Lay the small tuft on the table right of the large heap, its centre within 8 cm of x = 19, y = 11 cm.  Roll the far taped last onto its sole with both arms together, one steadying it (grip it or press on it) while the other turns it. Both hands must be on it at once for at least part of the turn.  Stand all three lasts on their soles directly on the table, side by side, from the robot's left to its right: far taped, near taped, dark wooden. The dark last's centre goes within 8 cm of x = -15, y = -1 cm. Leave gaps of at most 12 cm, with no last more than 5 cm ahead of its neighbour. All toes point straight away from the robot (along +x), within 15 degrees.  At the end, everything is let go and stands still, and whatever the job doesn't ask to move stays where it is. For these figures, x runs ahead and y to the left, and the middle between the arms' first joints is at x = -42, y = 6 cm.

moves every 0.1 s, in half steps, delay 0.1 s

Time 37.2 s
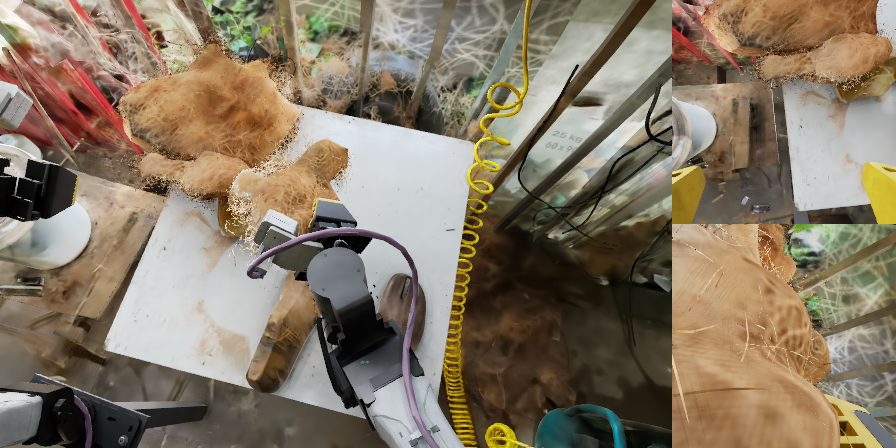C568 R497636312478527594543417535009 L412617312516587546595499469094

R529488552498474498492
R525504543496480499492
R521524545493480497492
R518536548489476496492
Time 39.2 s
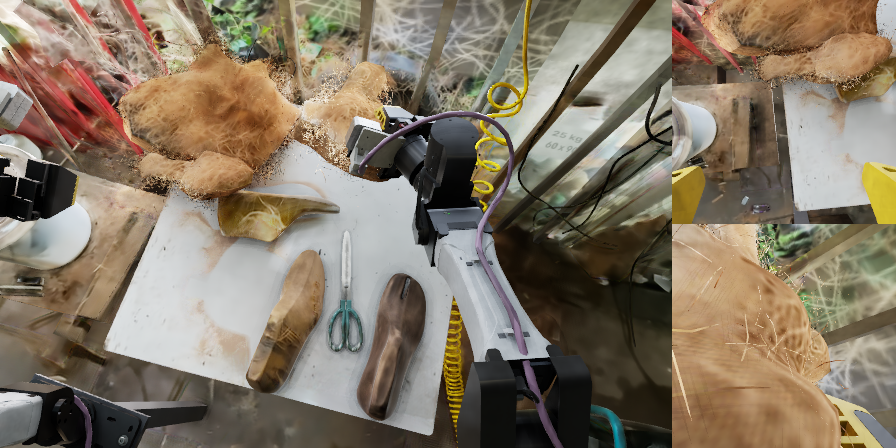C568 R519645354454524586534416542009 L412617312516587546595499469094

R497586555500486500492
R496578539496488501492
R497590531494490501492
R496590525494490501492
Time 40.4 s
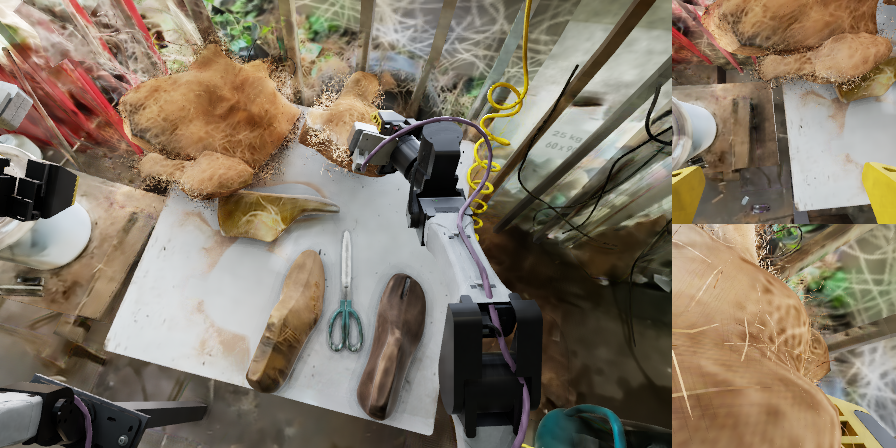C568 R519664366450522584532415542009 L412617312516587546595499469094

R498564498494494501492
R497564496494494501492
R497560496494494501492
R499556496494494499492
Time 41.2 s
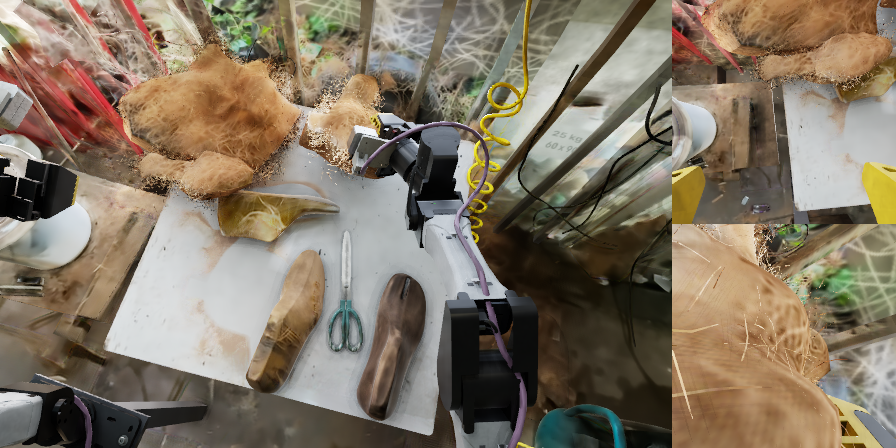C568 R519666367450522584532415541009 L412617312516587546595499469094

R499548496492496501539
R499534496494496501539
R498514498498498500527
hold
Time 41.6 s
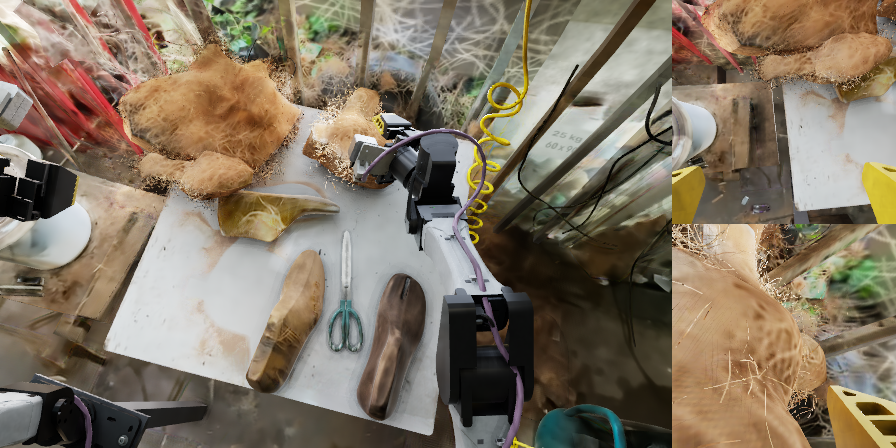C568 R519673366448524582532416545047 L412617312516587546595499469094

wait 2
R500496500
R500494500
R500492500
R500490500
R500490500
R500490500
R500490500
R500492500
R500492500
R500492500
R500492500
R500492500
R500492500
R500492500
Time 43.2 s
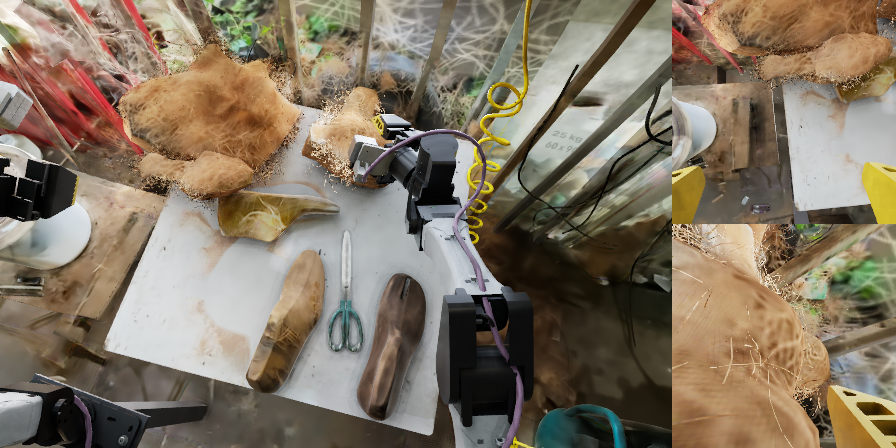C568 R519673366448524582532416545047 L412617312516587546595499469094

R500490500
R500490500
R500490500
R505486493500500500511 L517510503503508504472
R512482488500500500511 L535520504505514505472
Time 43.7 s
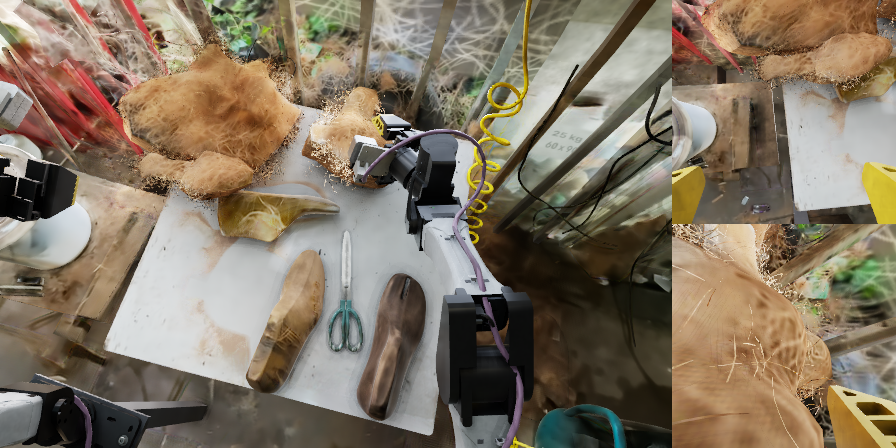C568 R519673366448525582532417545050 L412617312516587546595499469088

R519480479500500500506 L556534507508524509485
R524484474 L569538511512528512500
R523492476 L559526515516524512500
R522494474 L562522518518526513500
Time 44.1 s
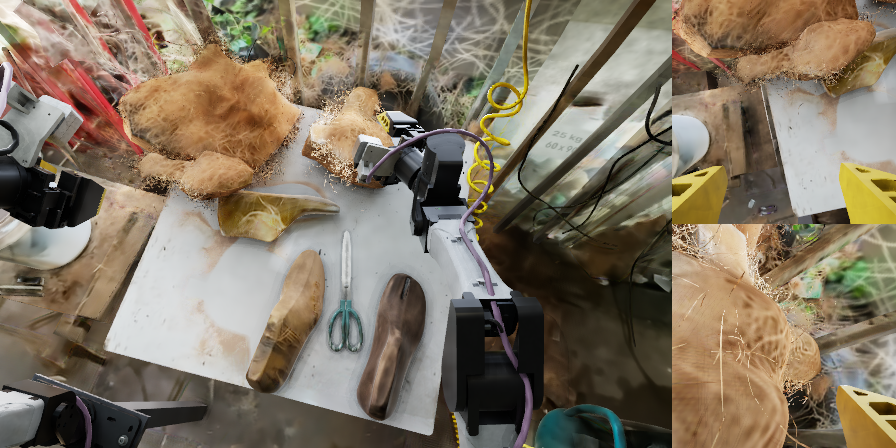C568 R521670364448525582532417546058 L422624312519589542590502457067

R522494470 L562520520520526513500
R520492471 L558520519518526513500
R522484470 L562524520518528513500
R523480468506496499500 L565528526519528515500
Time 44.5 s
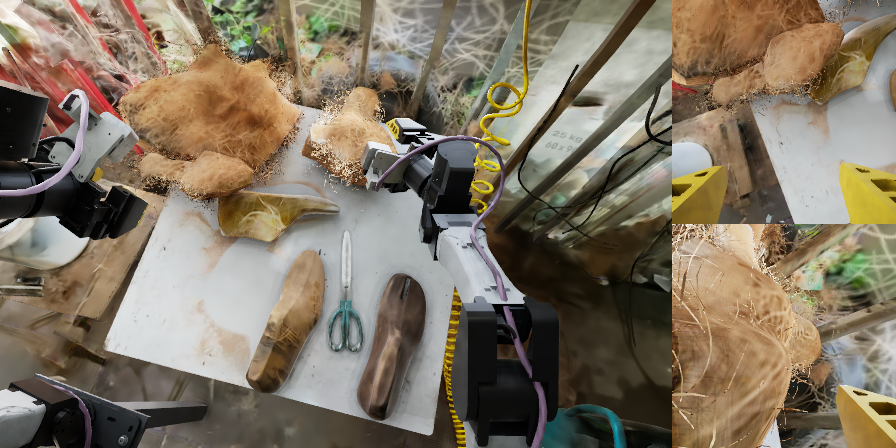C568 R525670360449527582532418547058 L432629313521587545582509444067

R519482469 L563530524516526514500
R521476464 L567536526514528514500
R522470462 L569534525517530516500
R518474463 L564528522516528514500
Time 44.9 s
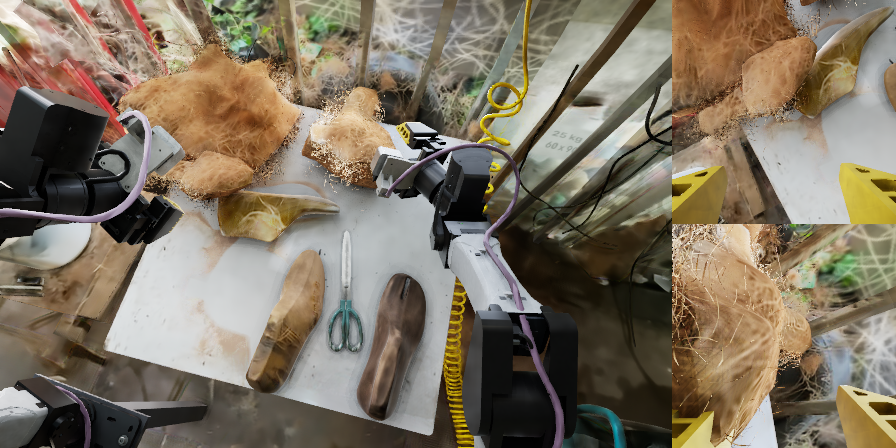C568 R529667355449526582531417546058 L443634314523586546572517432067

R522456460502498502500 L568532521514530514500
R523444456 L569532523517530516500
R519448456499500504500 L564530522514528514500
R521458454491506509500 L568536519514530514500
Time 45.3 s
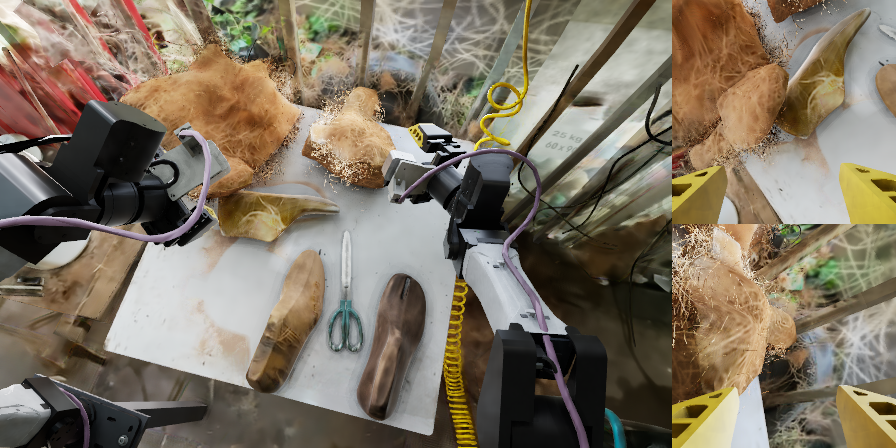C568 R533659350449525583532416544058 L454639316525585547558525423067

R519480452482512517500 L570538521514530514500
R517504455475514520500 L566538518514528514500
R520516460471520523500 L570542517514530514500
R521520466471524523500 L570542519516530514500
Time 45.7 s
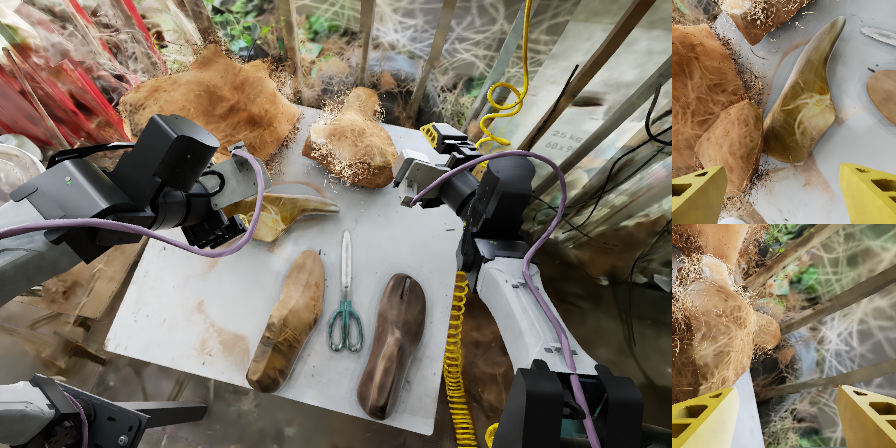C568 R535650343451524584538419545058 L465645318526585546544532416067

R521522468471524523500 L568542519516530512500
R522520470471524523500 L570548519516530512500
R522518470472524525500 L568552519516530512500
R521518468472526525500 L572558521516530512500
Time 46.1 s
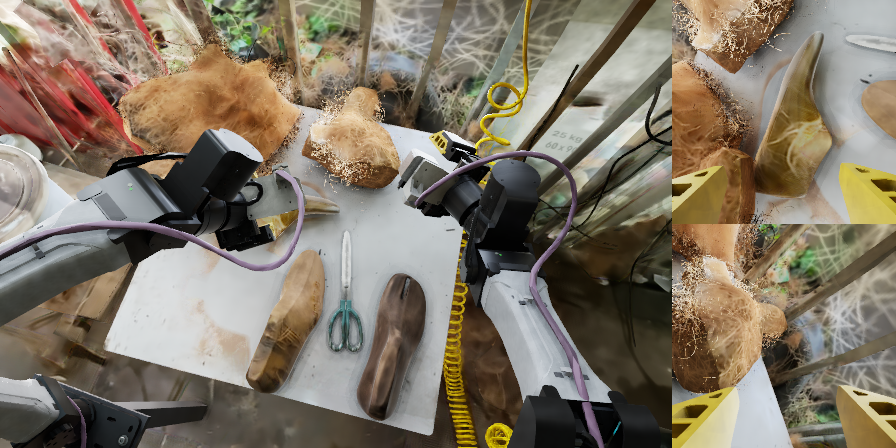C568 R537650339457529586549428549058 L475653319528584546528538412067

R516520475477520520500 L551542516511522508500
R516522475477520520500 L546544523511518506500
R518524473475522520500 L546546531511514504500
R517526467473524523500 L550556534511514504500
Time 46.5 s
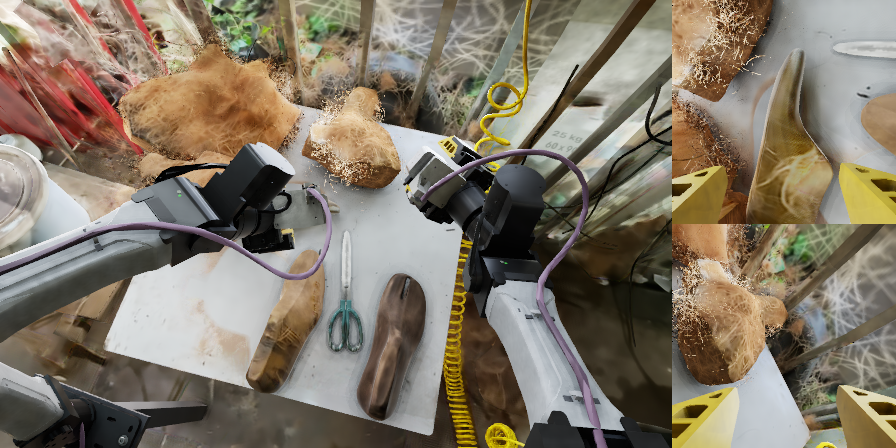C568 R539649336463533587560437550058 L483662321529584545516542411067

R520520460470528525500 L541542526509510503500
R521516456468532529500 L529512520510508498500
R523518454465534532500 L521484517512504496500
R525520451461536535500 L518482513509502494500
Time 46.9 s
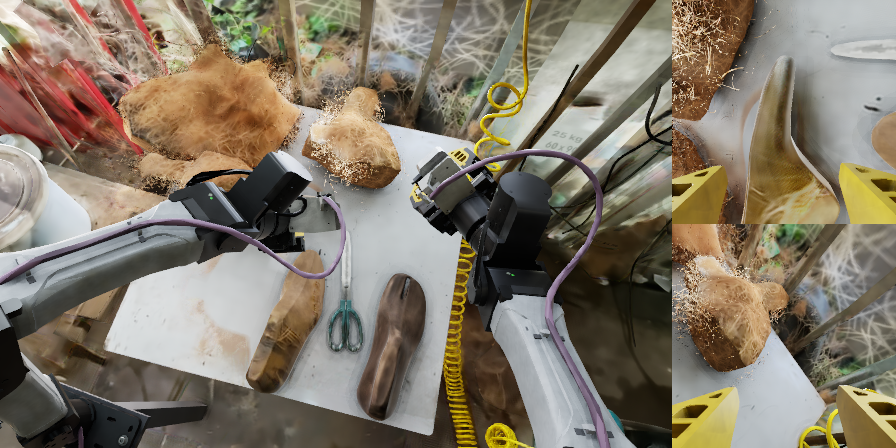C568 R542647331470539587572449548058 L487670323529585544511543410067

R524526450459536535500 L514484510508502497500
R526532447457536535500 L513486508506502497500
R526532445457538535500 L509488507
R528532445457538535500 L507492505
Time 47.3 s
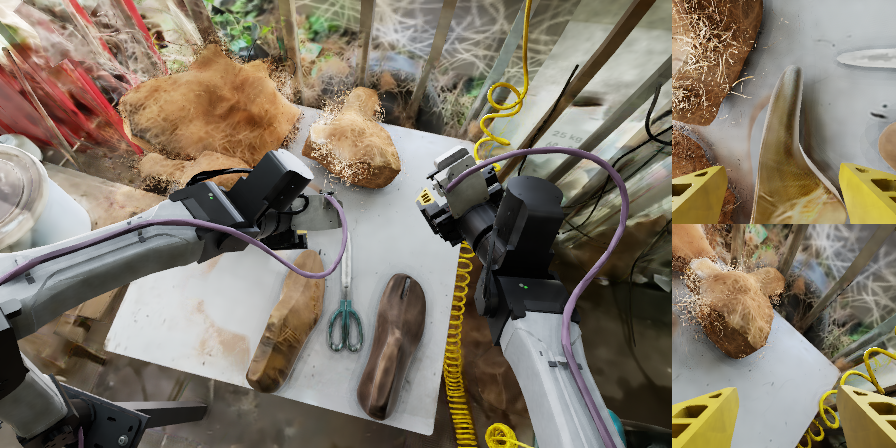C568 R545645324477548585585468542058 L488669324530583546511545411067

R528530445459538533500
R528524447461538533500
R528518449461538533500
R529510451463538534500
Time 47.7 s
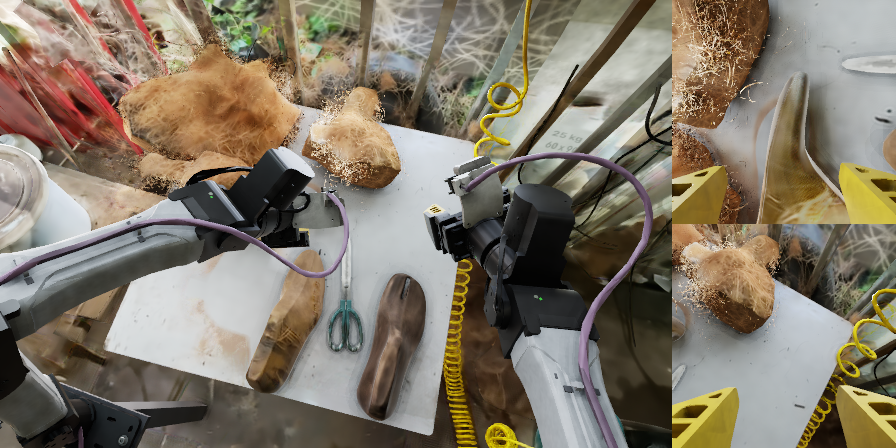C568 R548647316482560578594488531058 L489668325531583547511546412067

R527504451465540534500
R526504449465540534500
R524506448463538532500
R524506448463538532500
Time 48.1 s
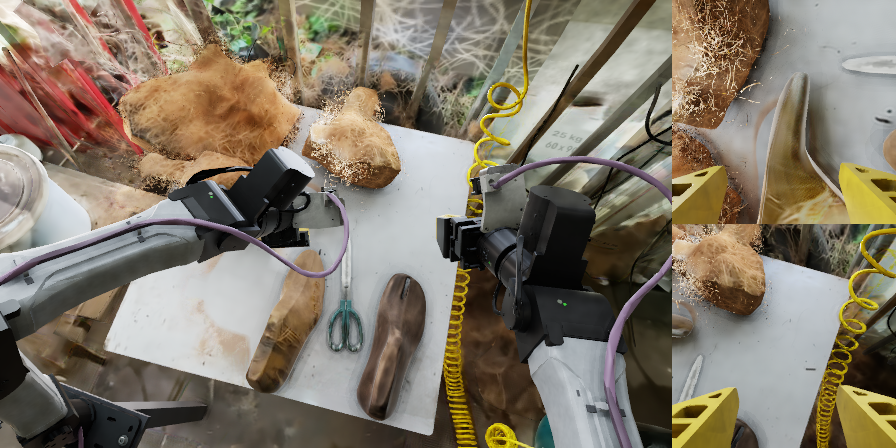C568 R551646310486569571599506514058 L489668325531583547511546412067

R522508446463538532500
R520510446465536532500
R513510457472528525500
R512508462475524522500
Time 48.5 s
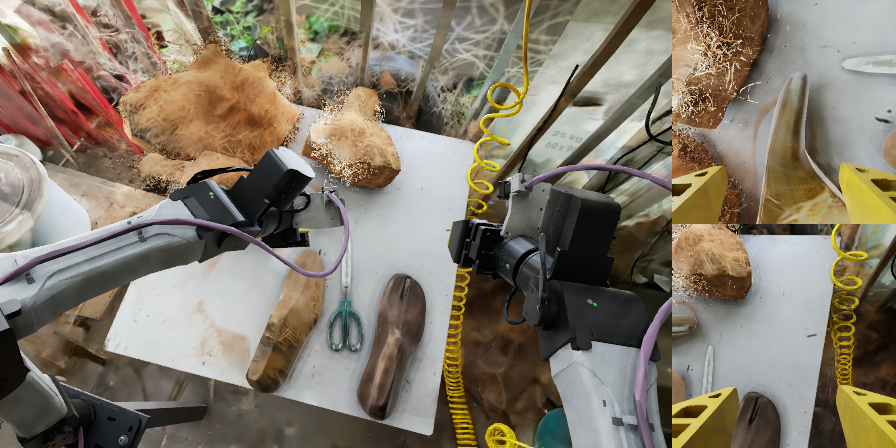C568 R555645303487577562598520496058 L489668325531583547511546412067

R509506466477520520500
R507504470479520520500
R506504475483518519500
R502508475482516517500
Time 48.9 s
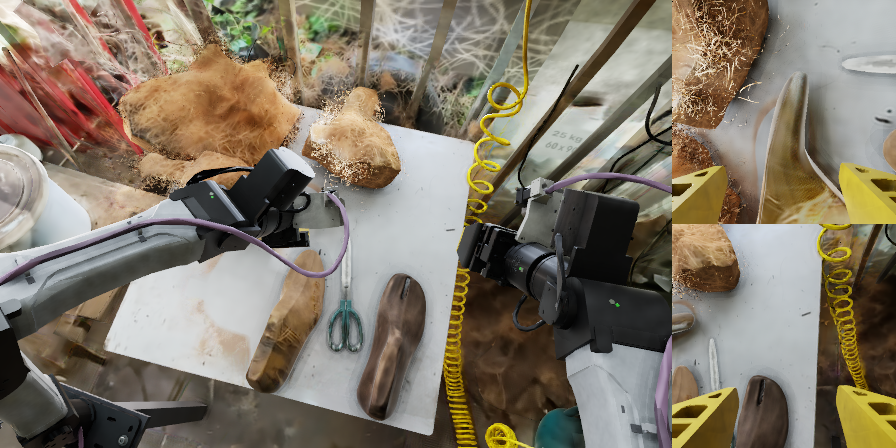C568 R557644299487582556595526483058 L489668325531583547511546412067

R502510475482514517500
R502504477482514517500
R503504483486512516500
R502508488488508512500
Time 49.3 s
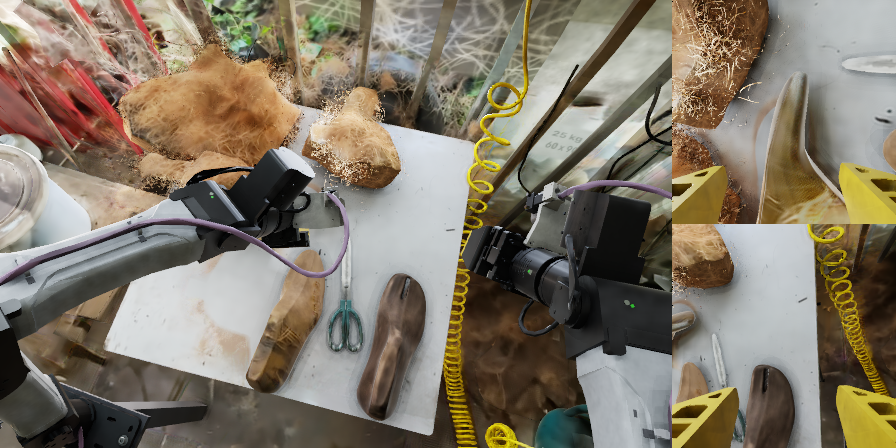C568 R558644296486584552592531475058 L489668325531583547511546412067

R499514492489504510500
R497514496493502507500
R498514498495502505500
R498514500495502505500
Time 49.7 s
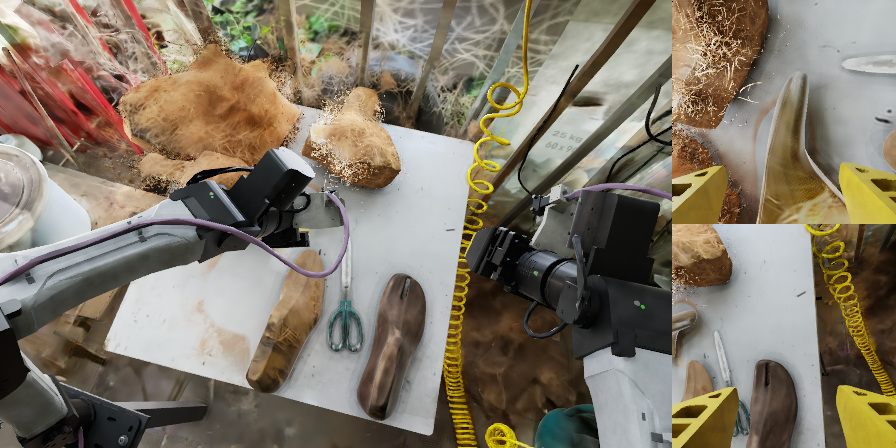C568 R558643294485585550591532473058 L489668325531583547511546412067

R498514500495502505500
R498514500495502505500
R500514502494500503500
R500512502
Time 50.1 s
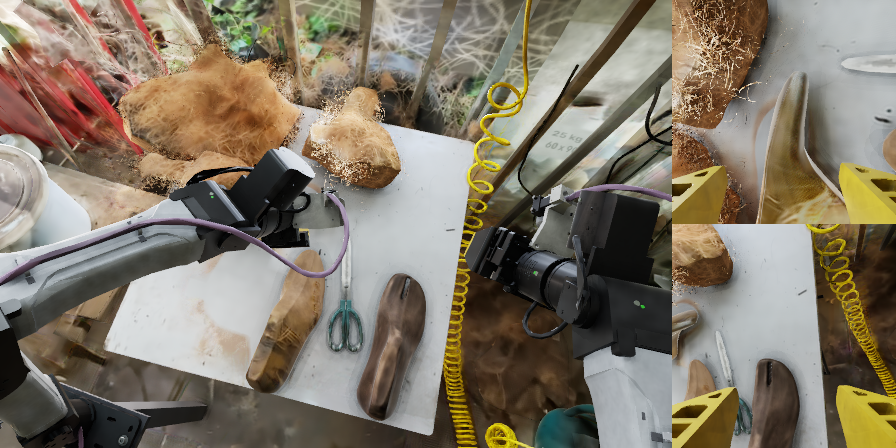C568 R558644294484585550590533472058 L489668325531583547511546412067

R500508502
hold
hold
hold
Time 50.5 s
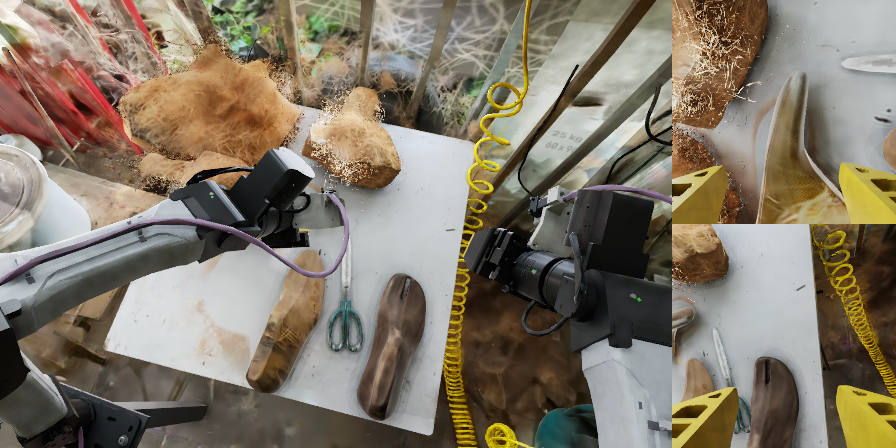C568 R558645294484586548590533471058 L489668325531583547511546412067

hold
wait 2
L501520508501498506500
L502540514500496510500
L508556523500496510500
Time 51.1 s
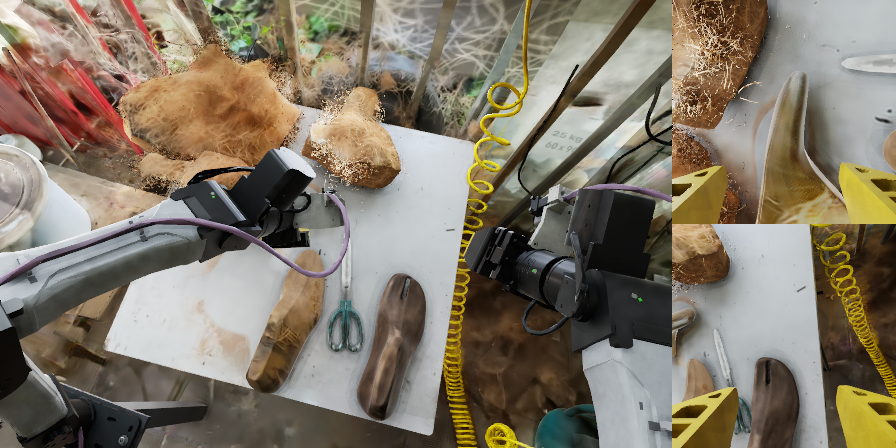C568 R558645294484586548590533471058 L489669325530583547510546412067

L511558529501496508500
L513546532
L516530536506498497500
L513510528507498495500
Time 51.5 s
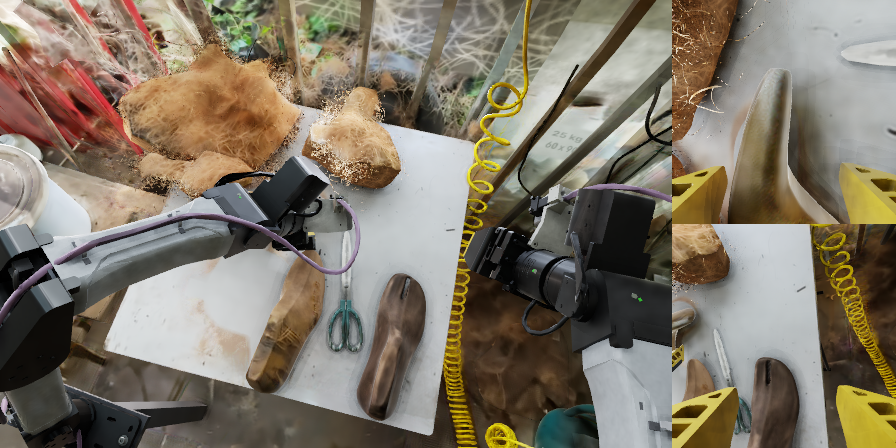C568 R558645294484586548590533471058 L490680327524586544508544411067

L509498521507500495500
L505490517505498495460
L502492514504498497460
L500494512504498497460
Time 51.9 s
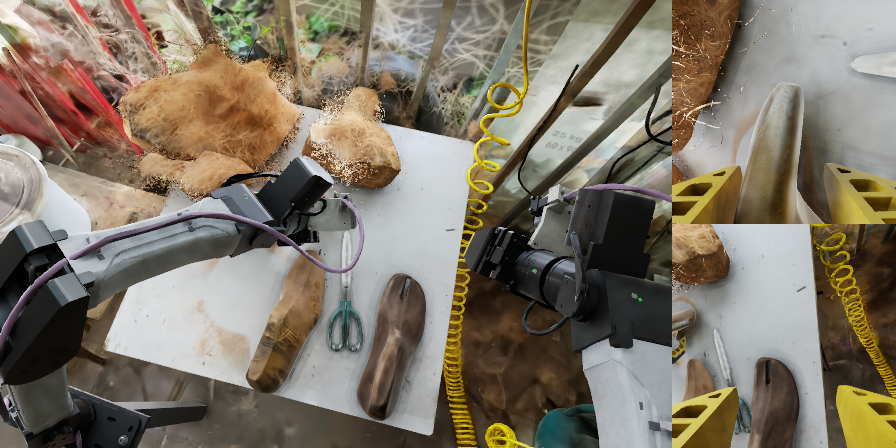C568 R558645294484586548590533471058 L492681329526585546508546412042

L495500507500498500466
L495500505500498500466
L497500505500498498466
L484488490496492499490
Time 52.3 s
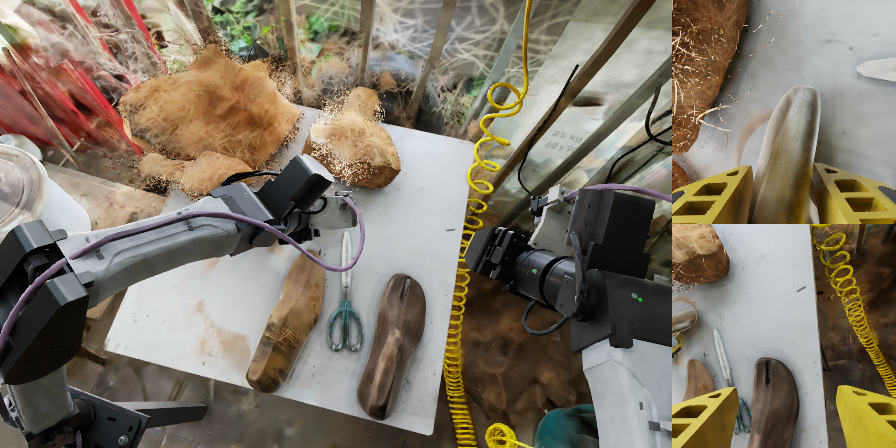C568 R558645294484586548590533471058 L492681330526584547508546412035

L472474476491484497490
L452472455486472498490
L434470432479462497490
L437470433482466499490
L434470428480462499490
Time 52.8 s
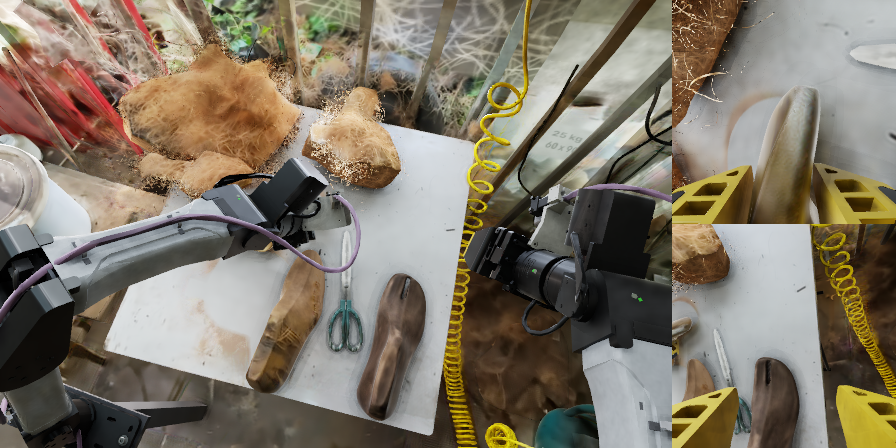C568 R558645294484586548590533471058 L488680326522587544519540411035

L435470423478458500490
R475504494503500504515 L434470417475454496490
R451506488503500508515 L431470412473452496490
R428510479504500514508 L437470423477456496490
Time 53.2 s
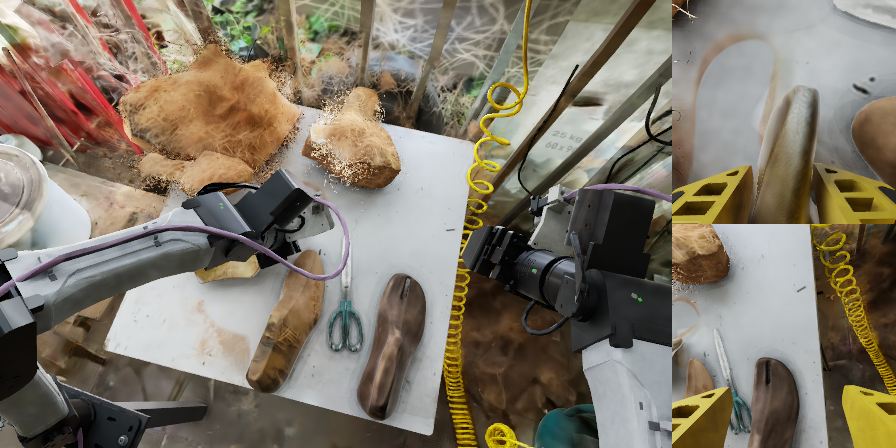C568 R557645294483586548590534471068 L481677318517590540537531413029

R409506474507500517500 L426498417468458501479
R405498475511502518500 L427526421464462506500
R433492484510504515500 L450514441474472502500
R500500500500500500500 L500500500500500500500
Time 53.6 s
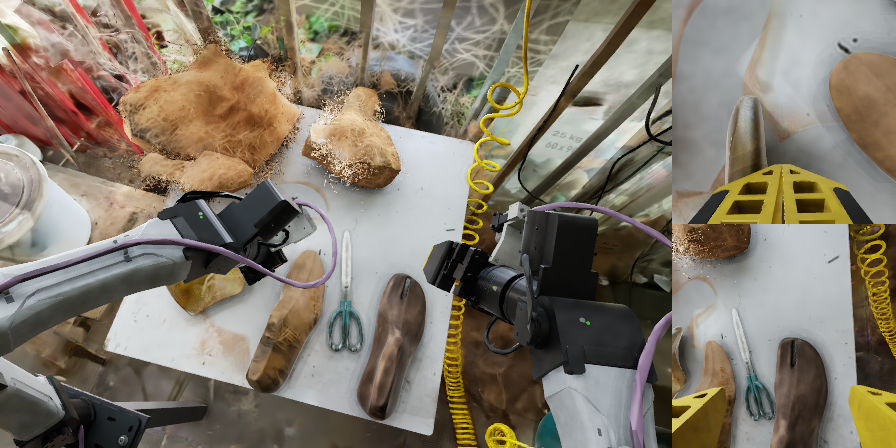C568 R544648290477585547588539473072 L473677309511594531553521418000

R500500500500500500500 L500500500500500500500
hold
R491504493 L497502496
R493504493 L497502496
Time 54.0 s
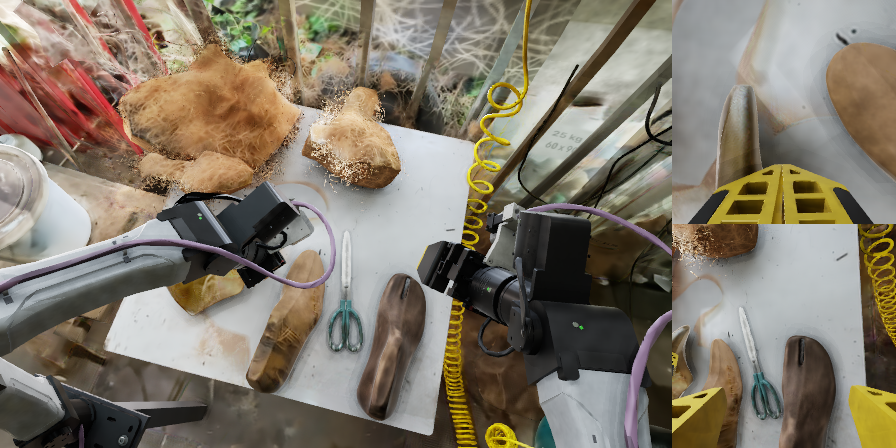C568 R543647290476584548588540473072 L473677308511595530555520419000

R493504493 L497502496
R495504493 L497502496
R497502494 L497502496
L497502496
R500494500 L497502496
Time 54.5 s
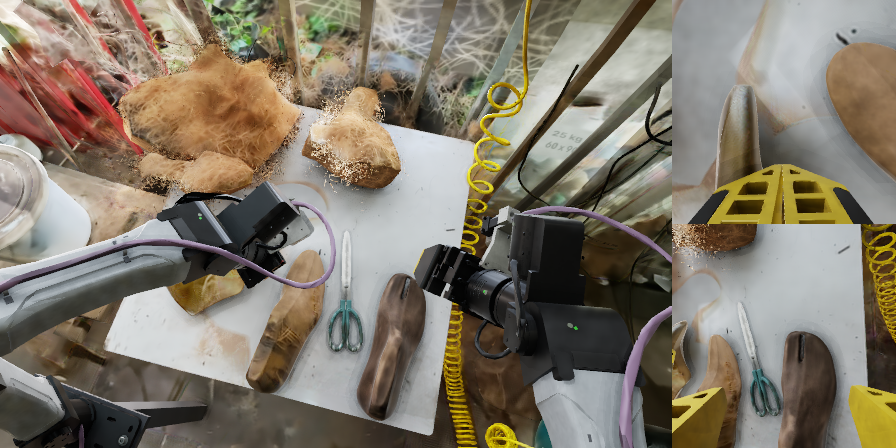C568 R542649289476585547588540473072 L473677308511595530555520419000

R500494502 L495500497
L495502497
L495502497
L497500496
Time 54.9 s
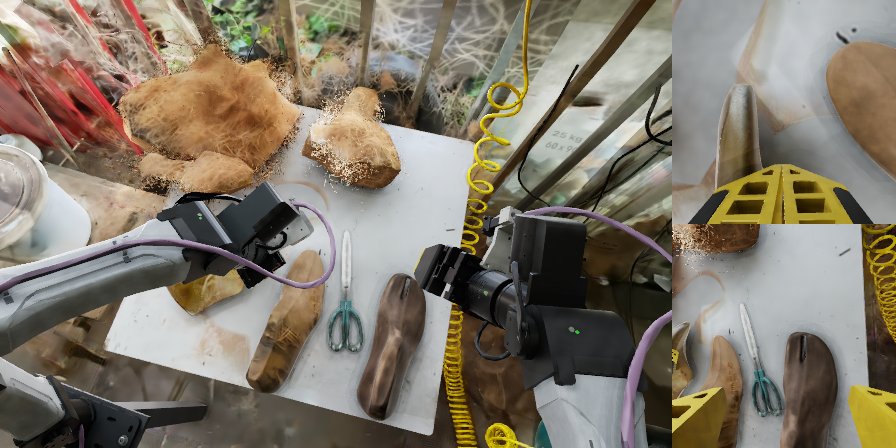C568 R542648289476584548588540474072 L472677308511595530554520419000

hold
L495484493
L494466487
L492462489507496503540
L495458493515494504540
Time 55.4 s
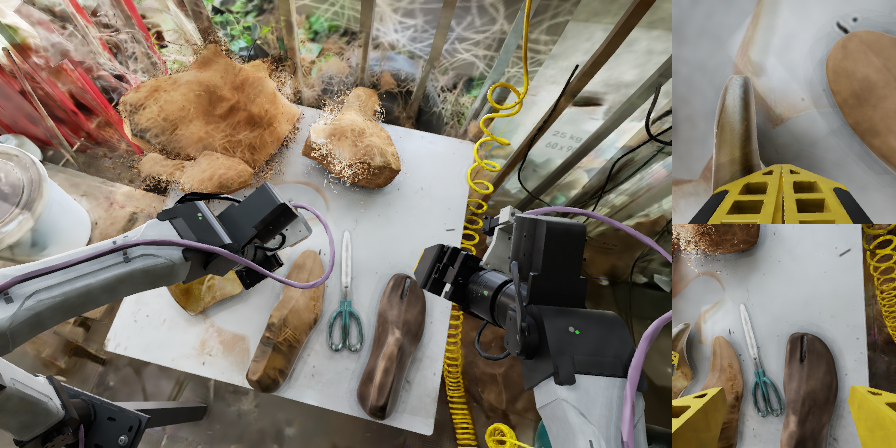C568 R542648289476584548588540474072 L471677307509595529554519418007

L492454501525490506540
L485454505532486511527
L481462509536484512520
L476470514539484514507
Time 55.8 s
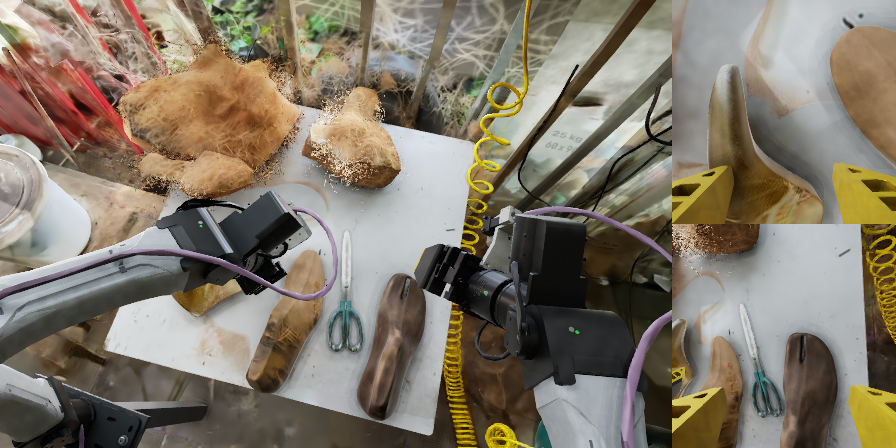C568 R542648289476584548588540474072 L470674306503593536556528422062

L476478514532486513500
L478480514530486511500
L482480515530488507500
L485482510523490506500
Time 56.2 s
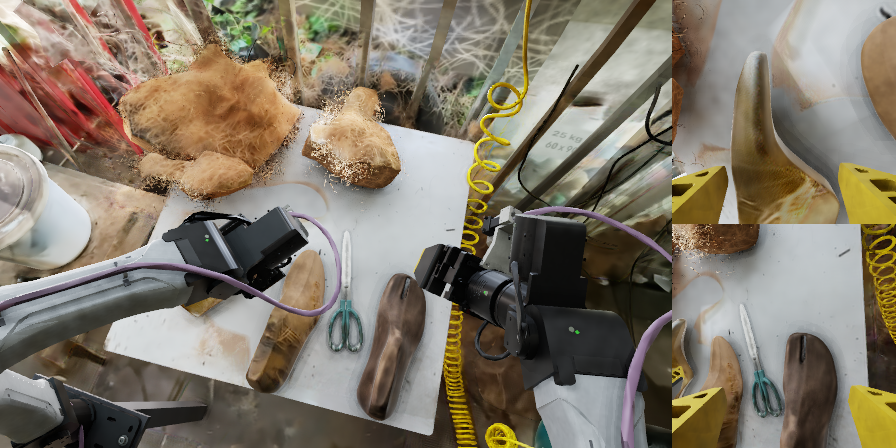C568 R542648289476584548588540474072 L468673307494588546558541430066

L489486508517494503500
L497482507514496500500
L499484504510498500500
L498486502510498500500
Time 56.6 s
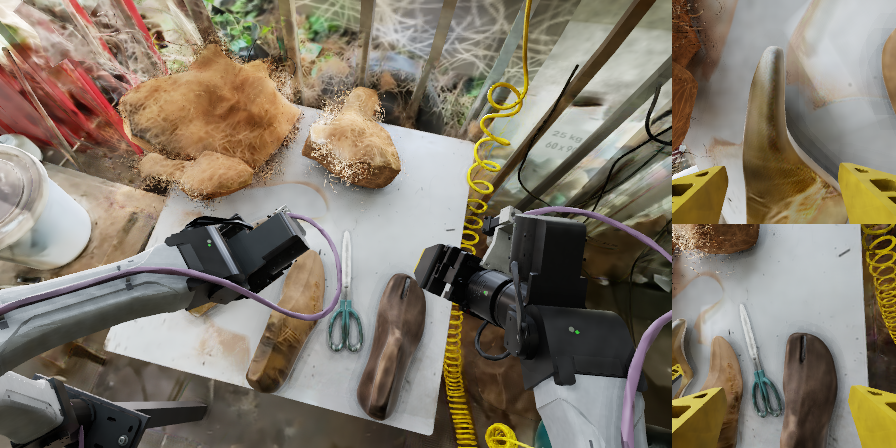C568 R542648289476584548588540474072 L466673308491586550559545434066

L500486502508500499500
L500488502508500499500
L500488502
L500490502
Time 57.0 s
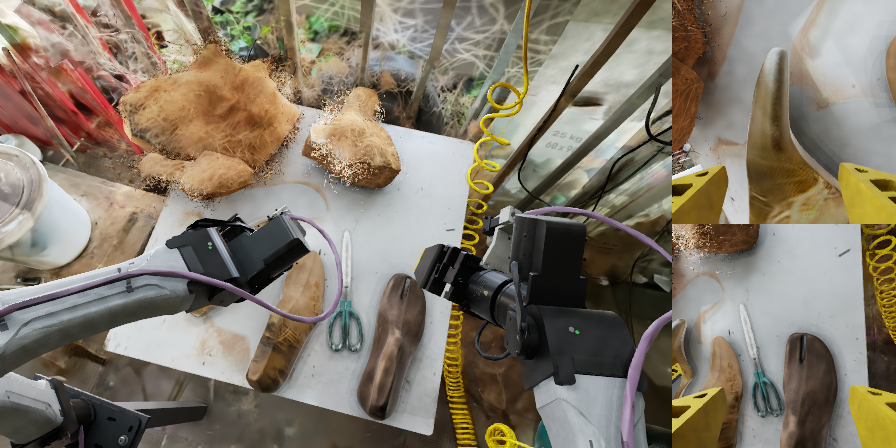C568 R542648289476584548588540474072 L466673308490584553559548435066

L500492500
hold
hold
hold
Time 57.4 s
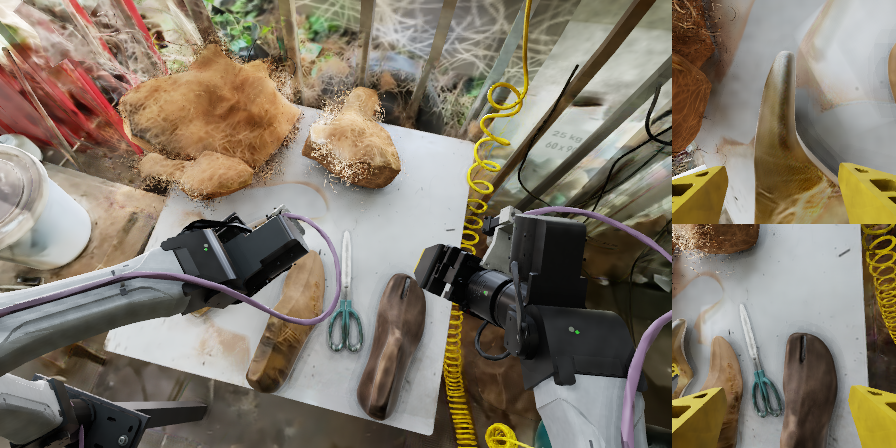C568 R542648289476584548588540474072 L466671308491584554560548436066

hold
L500510510500490500500
L499518520500482502500
L496540535500480502500
L495560547499482504500
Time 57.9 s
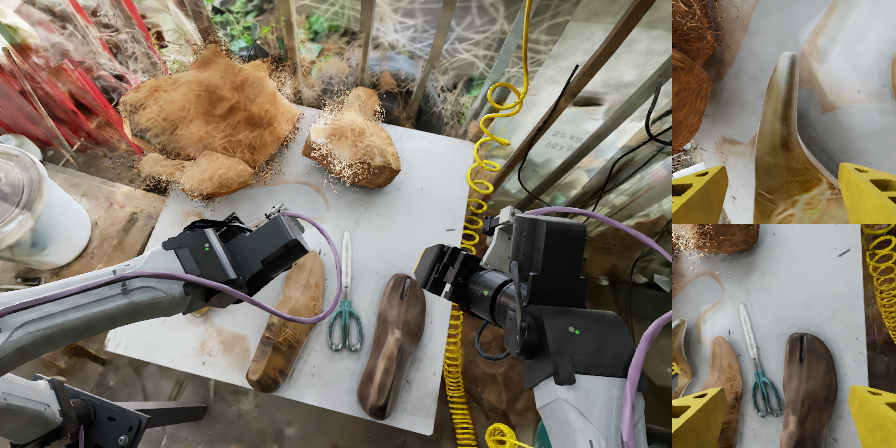C568 R542648289476584548588540474072 L466672309490583555562548438066

L488568549499486504500
L490564548500492502500
L496542535
L497532521
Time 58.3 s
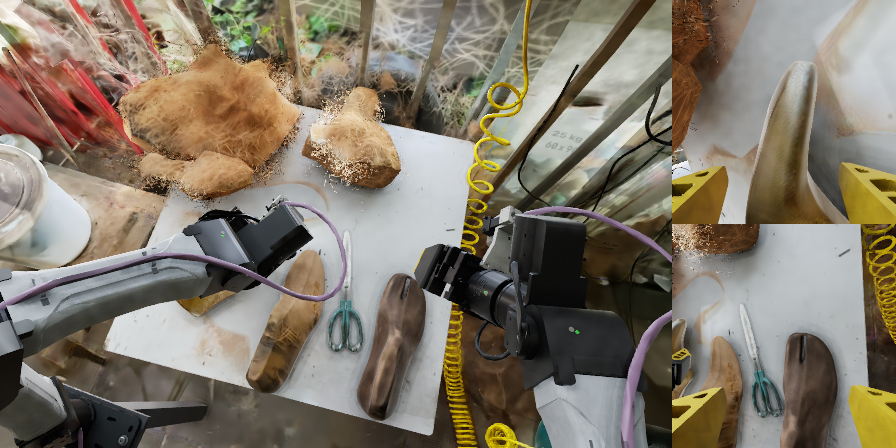C568 R542648289476584548588540474072 L465679315486583554567548443066

L498524511499500504460
L495524507497502507460
L493526505495500507460
L492526503495500507465
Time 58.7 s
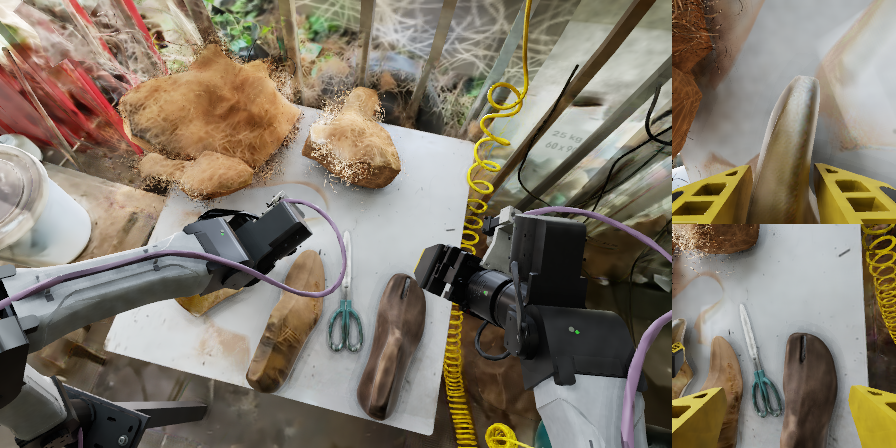C568 R542648289476584548588540474072 L466680316487583555568548444036

L492524503495500507465
L492524503495500507465
L492522501495500505490
L491522497494500503490
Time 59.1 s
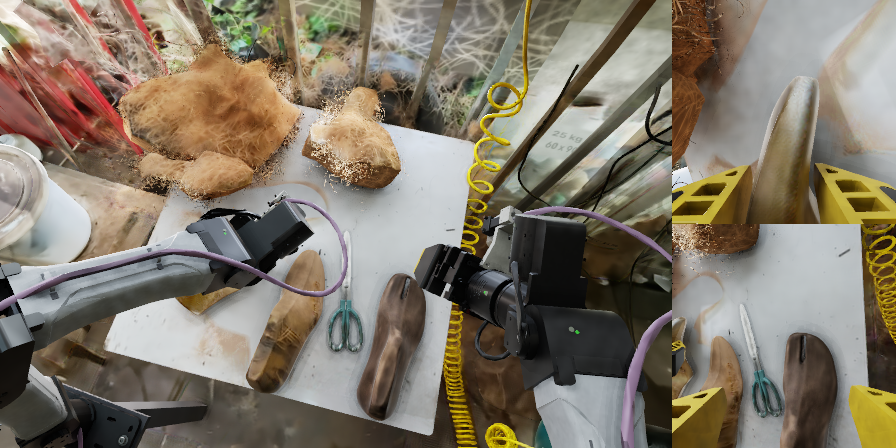C568 R542648289476584548588540474072 L466680317486582556566550444036

L491510493492498501490
L491498491492498501490
L480494475487494496490
L471490458484492488490
L458488438477488483490
L447486419471484480490
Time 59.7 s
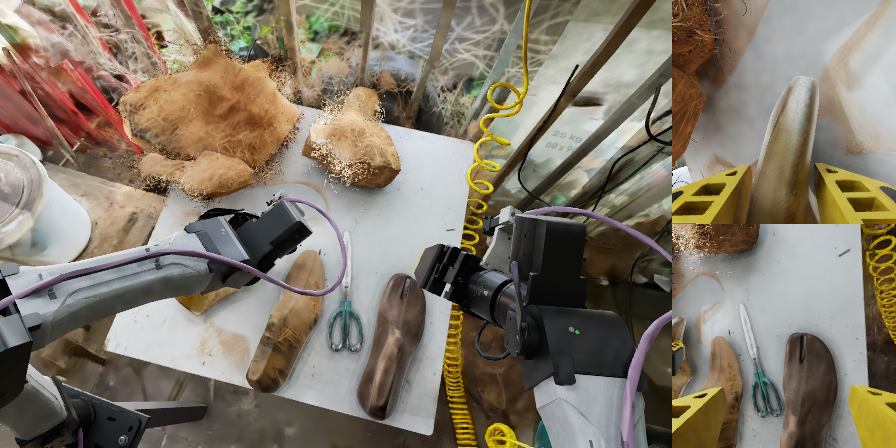C568 R542648289476584548588540474072 L464680317487582555568548445036

R479502495501500504500 L445486412466482477490
R456506489503500508500 L445486408462482476490
R430508481504500512500 L448486415462484478490
R419502476506500515500 L453488422462486478490
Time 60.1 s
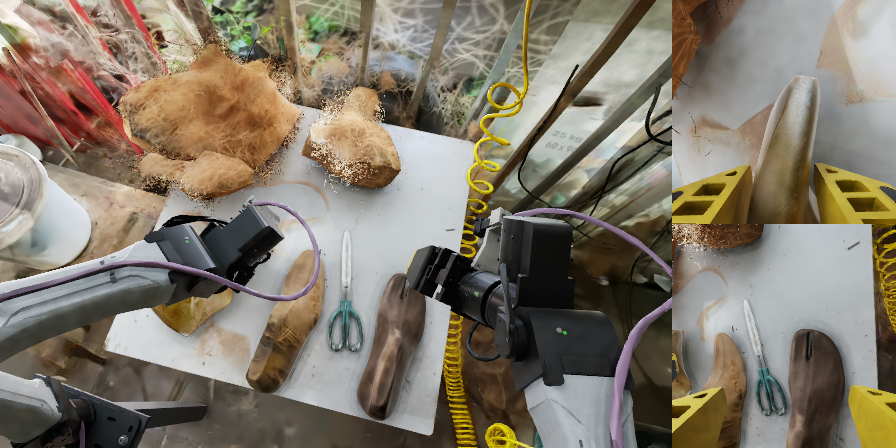C568 R538650288474585547587541474072 L457678309492588547578535447036

R420492480511504517500 L460490429464486479490
R421486484513506518500 L463490435466488479490
R419488485513506518500 L464490437466488479490
R419490487513506518500 L462492437466488479490
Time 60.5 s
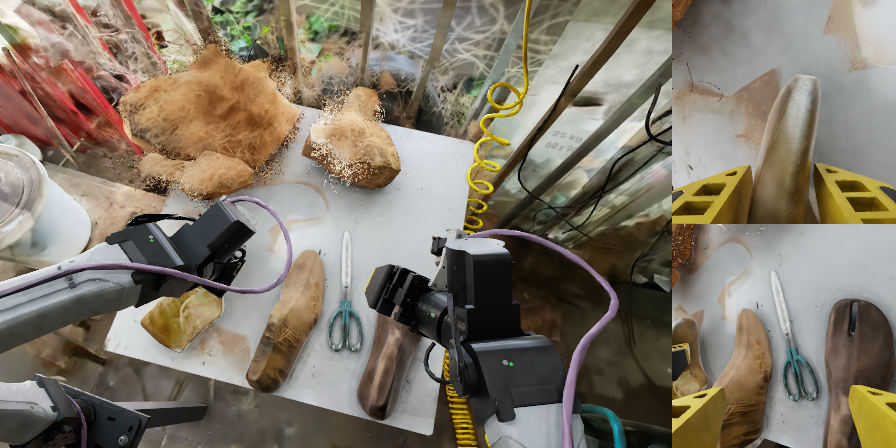C568 R524651283467582547585548477072 L452678305499593537585521451036

R449488496512508514500 L471494444471492486490
R449486498512508514500 L473494446471492486490
R443484497512510514500 L473494448471492484490
R425486488513508516500 L467494445469490481490
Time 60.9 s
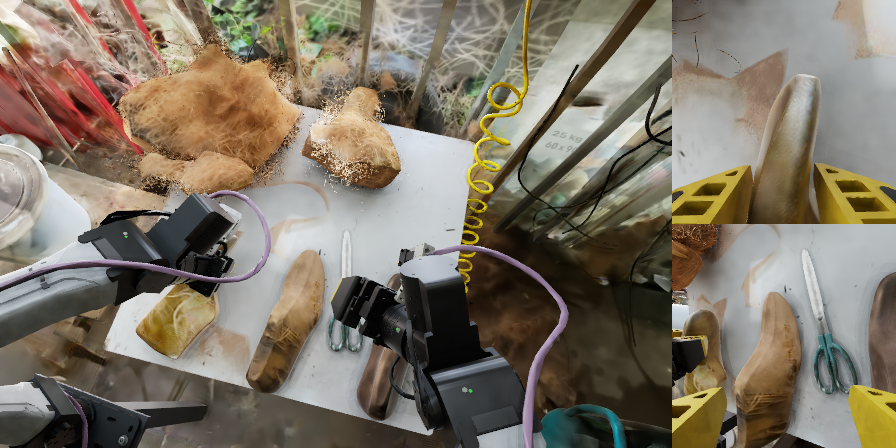C568 R512652280461578550581554478072 L449677303505595532588510454036

R444486491510506513500 L473496446471494484490
R449484496510508515500 L475496447471494484490
R445482497513508516500 L476496449471494482490
R430484491513508518500 L472496450468492479490
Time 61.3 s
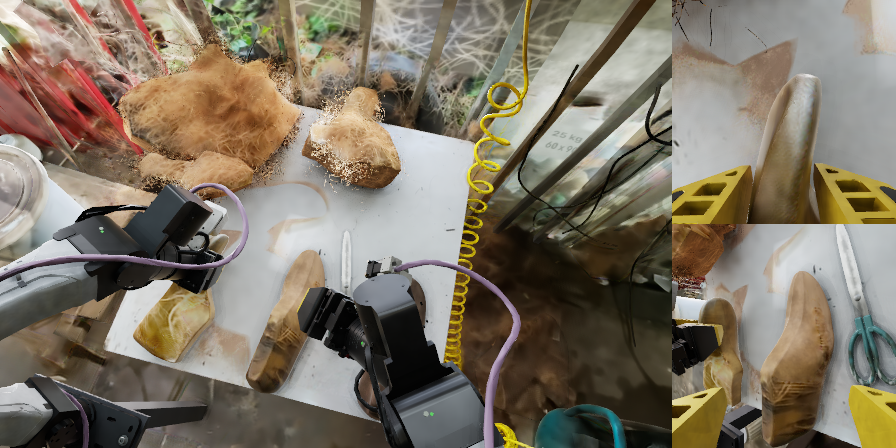C568 R501652277457574551578559479072 L446677303512596526591500459036

R444484493510506515500 L476498449471494484490
R447480496511508517500 L480498451473496486490
R443480499513510516500 L480498453473496484490
R428486493511508518500 L476500453472492478490
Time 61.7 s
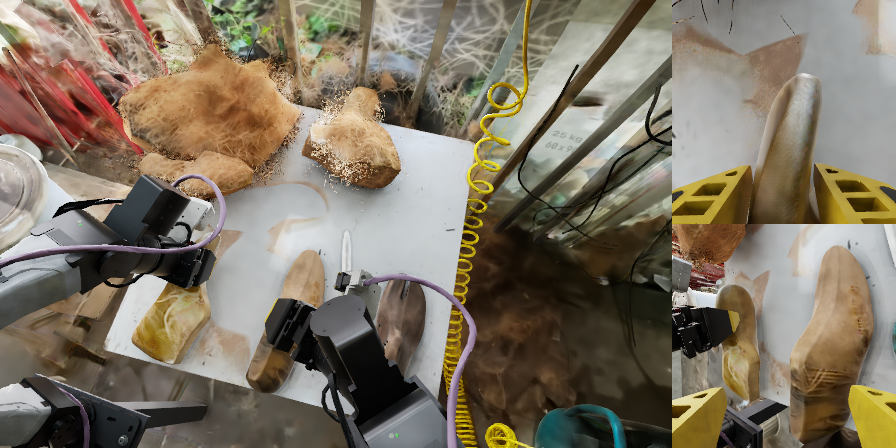C568 R490652274452570553574565481072 L443676303519596521593489464036

R444490495510506515500 L482500452475496484490
R447496500508508515500 L484500454475496482490
R443502499508510513500 L487500458474496480490
R426504494508508515500 L483500458472492476490
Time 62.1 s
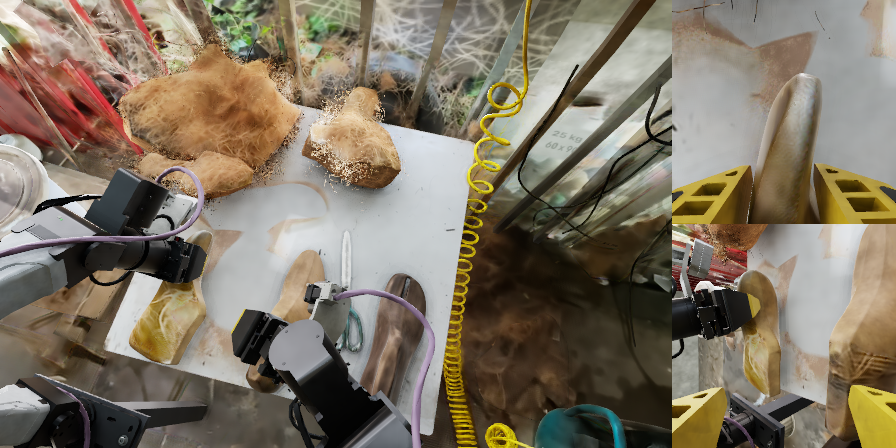C568 R479650271447565555569571484072 L441676303527595518593479470036

R445502497508506513500 L489500457477496481490
R450504502508508515500 L489500457479496481490
R444504503509510517500 L489502459479494481490
R427510498509510517500 L486502462476492476490
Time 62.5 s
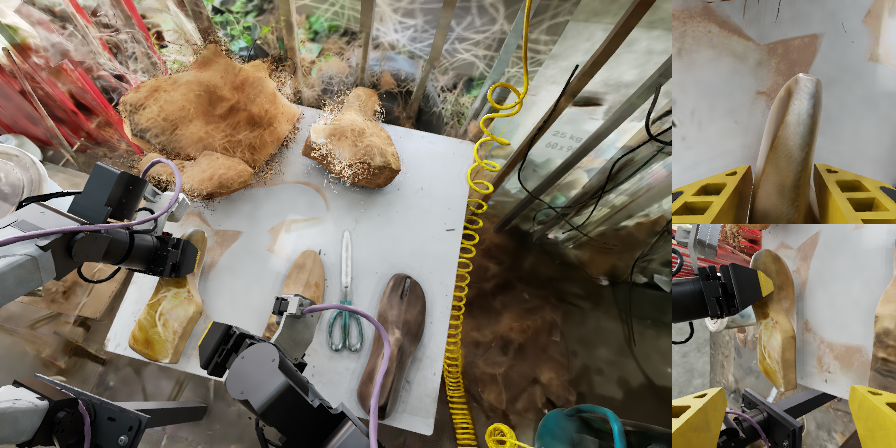C568 R469652268443560556565575485072 L438677303535593514592469476036

R442508495508506513500 L492502461479496481490
R447510500508508515500 L494500461481496481490
R446508505511510517500 L494500462481496481490
R438518502511508517500 L494498464480494479490
